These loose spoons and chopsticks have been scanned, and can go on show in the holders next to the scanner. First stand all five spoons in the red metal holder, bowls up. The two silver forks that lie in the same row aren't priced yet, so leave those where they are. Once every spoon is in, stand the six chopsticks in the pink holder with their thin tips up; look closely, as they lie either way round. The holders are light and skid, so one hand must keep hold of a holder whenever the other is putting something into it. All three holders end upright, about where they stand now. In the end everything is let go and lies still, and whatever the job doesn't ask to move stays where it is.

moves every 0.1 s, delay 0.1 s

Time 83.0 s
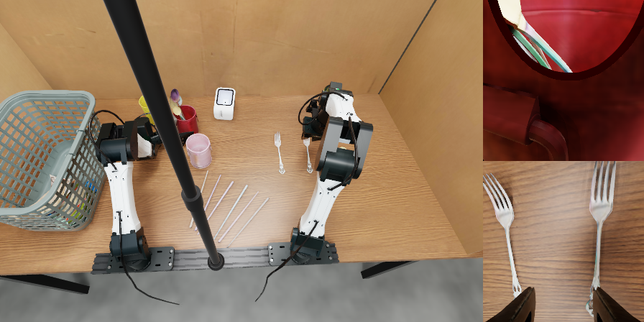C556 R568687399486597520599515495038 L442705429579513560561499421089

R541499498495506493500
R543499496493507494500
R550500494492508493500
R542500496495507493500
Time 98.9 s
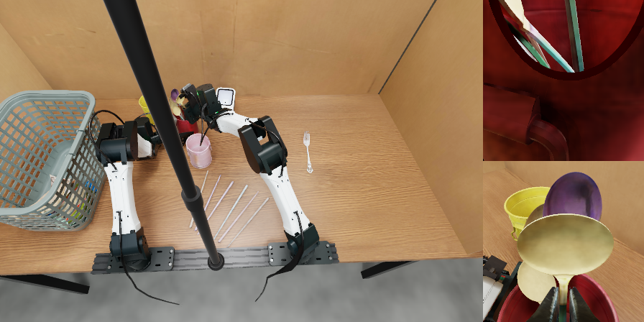C556 R444678433427537557562501579007 L442705429579513560561499421089

R498514494
R498513494
R498514494
R498514494
R498512495
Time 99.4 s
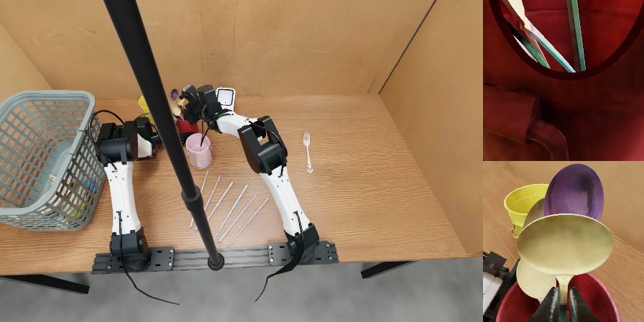C556 R444680432427538557562501579007 L442705429579513560561499421089

R497507496
R497504497
R497502498
R497502498
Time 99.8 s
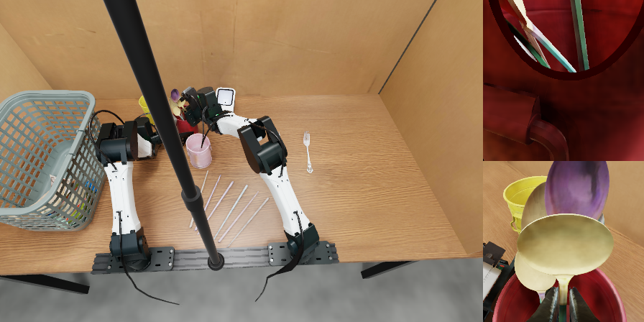C556 R444682432427539556561501579007 L442705429579513560561499421089

R497502498
R498501498
hold
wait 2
R499500499500500500514
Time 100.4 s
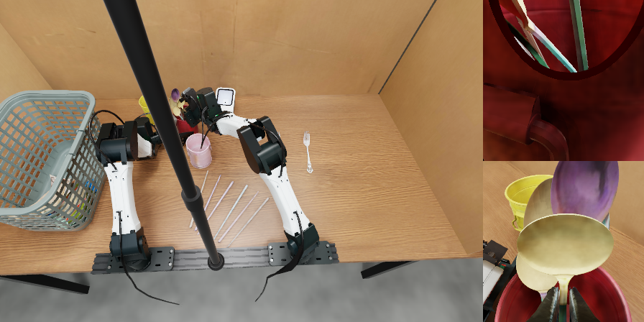C556 R444682431427539556561501579007 L442705429579513560561499421089

R499500500500500500514
R500499500500500500510
R502499502
R503499503
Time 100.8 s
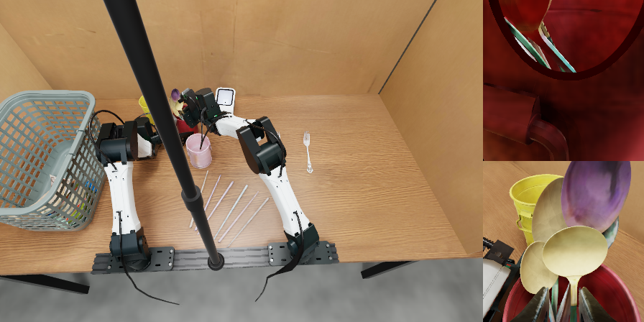C556 R443682430426539555560501580020 L442705429579513560561499421089

R503499503
R505492501
R507485500
R514475492499500497500
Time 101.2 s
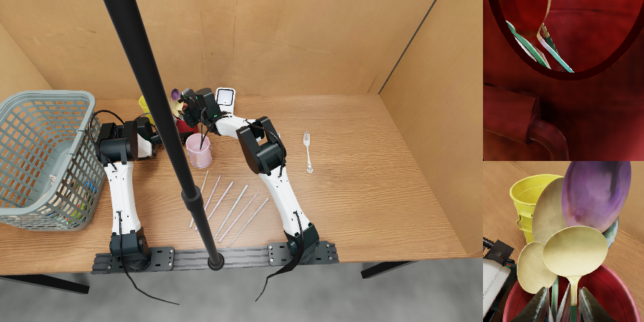C556 R443683430427540555560501580020 L442705429579513560561499421089

R521463485498499496500
R520458484500499496500
R522456481504495496500
R526460475504493495500
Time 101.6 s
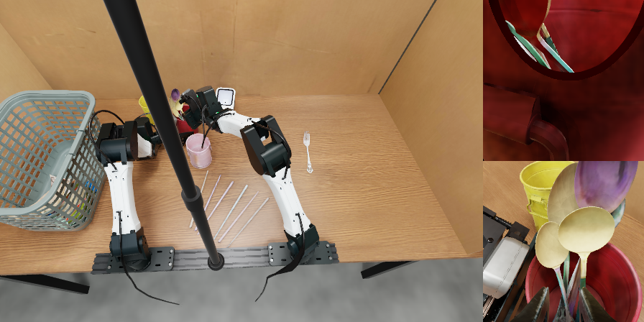C556 R446680424428548551559502581020 L442705429579513560561499421089

R526466474504492494500
R524470472506489494505 L500500500500500500514
R523475467507486493505 L500500500500500500506
R521479468506486493500
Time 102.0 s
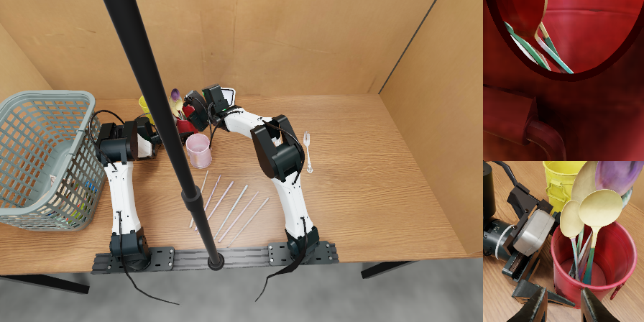C556 R453676415428554544551499586023 L442705429579513561561499421092

R520479467507485492500 L498498498
R521479466507484492500 L496497496
R520479468507484493500 L494496495
R520479468508484494500 L488491491
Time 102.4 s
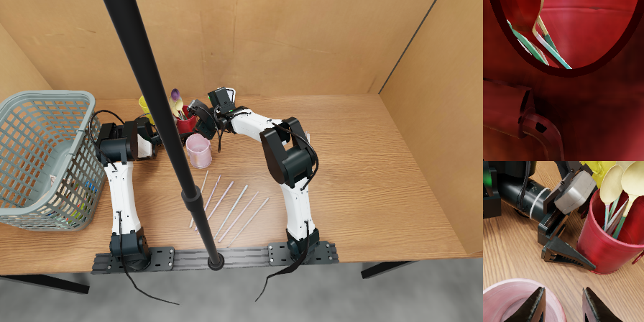C556 R460677403429563532537494593024 L442706429578514561561499421094

R521481466508483493500 L482484488
R519483468507484493500 L480479487
R519482468508484493506 L476475482502502499500
R520483466508484493506 L476472478504503499500
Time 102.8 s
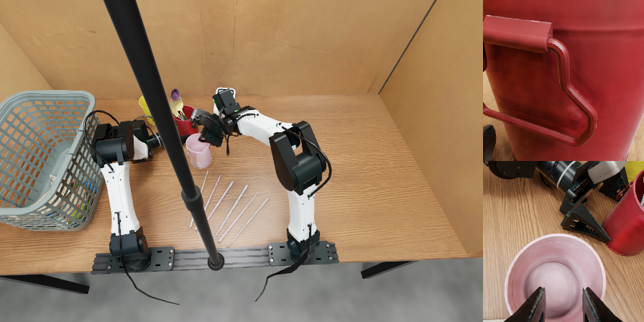C556 R465676392431569521520490598026 L438706425578516561562497422094

R519484468507485494500 L478470478505504500500
R518484468508484494500 L487474470505507500500
R519487465507483493500 L497478462505510500500
R518489467506484493500 L502481461506511499500
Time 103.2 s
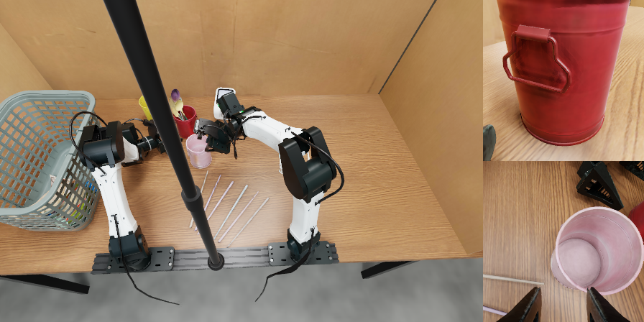C556 R473676379437577510502488599030 L432703415579516559560495420094

R516490470507484494500 L506484460507512499500
R515493470507485494500 L509486459506512499500
R516495468506485493500 L512487456506513499500
R512494475506488495500 L509484467507510500500
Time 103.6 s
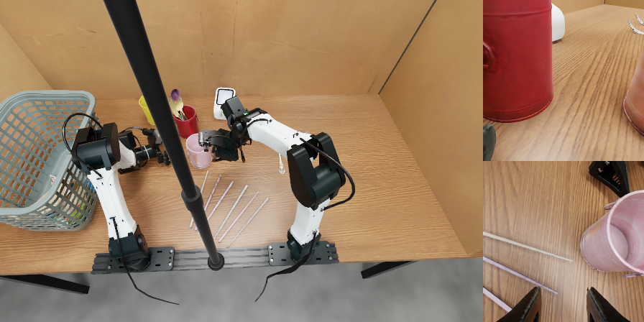C556 R478677369442581502486488598030 L435704402585516550552493415094

R513496475507487494500 L508484467509510500500
R516500470506486492500 L509486464509511499500
R518502465506485491500 L511488459508512499500
R518502465506484491500 L508487467510510499500
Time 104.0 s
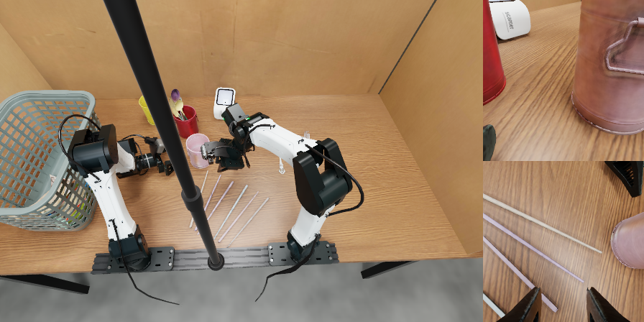C556 R482678360447585496474488596030 L439705392589516543545491411094

R520503464506484490500 L505484477513508500500
R519503467506484491500 L503484483512507499500
R520504467506484491500 L501484490510505499500
R521505466506484490500 L499484497511503499500
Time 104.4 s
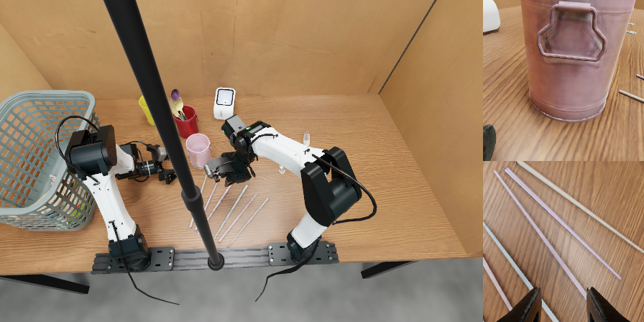C556 R488681347458590489456490589030 L442705383592516536537493407094

R520505467506485490500 L498483500509502498500
R520505468506485490500 L498484500507501498500
R522506467506484490500 L498484500505501497500
R521506468505485490500 L498485500504501497500
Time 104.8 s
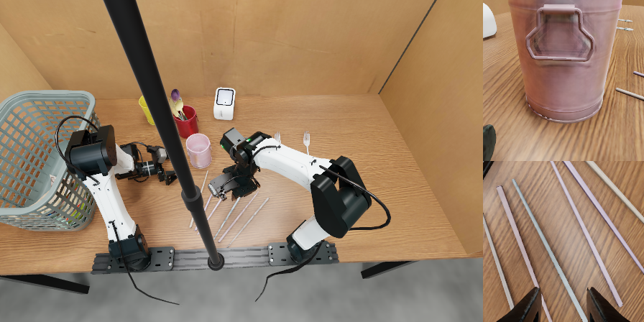C556 R494685335470594485440494580030 L442704383592515536536498407094

R519506473505487491500 L499488500503501497500
R517505478505489492500 L499493500
R516503481504491493500 L500497499
R514502485504492495500
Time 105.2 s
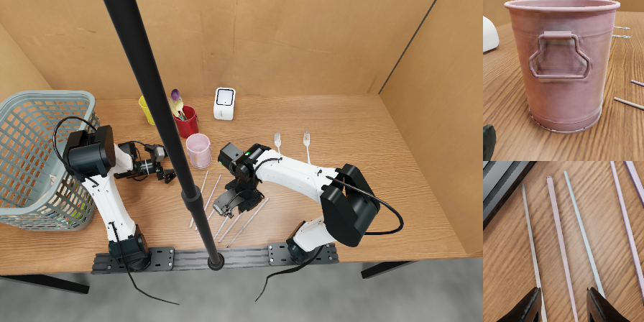C556 R498687326480597483430498571030 L442701383593512535536500407094

R511501489504494496500
R510500491503495496500
R509500492503496496500
R509500492503496497500
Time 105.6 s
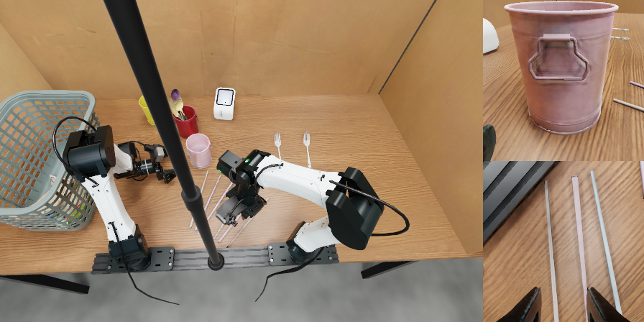C556 R500688323484597483426500568030 L442701383593511535535500406094

R509500492503496497500
R509499493503497497500
R508499494503497498500
R507498496502498498500
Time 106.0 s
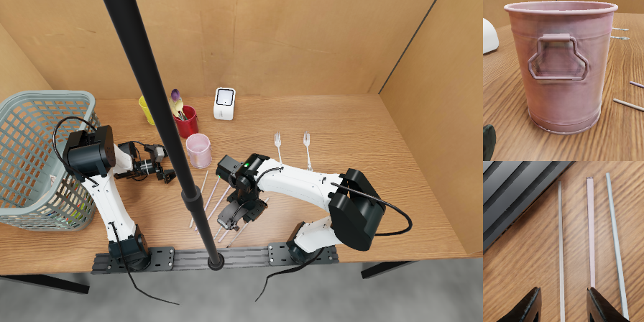C556 R502689320488598484423501564030 L442701383593511535535500406094

R506498498
R505498499
R504498500
R504498500
R504498500
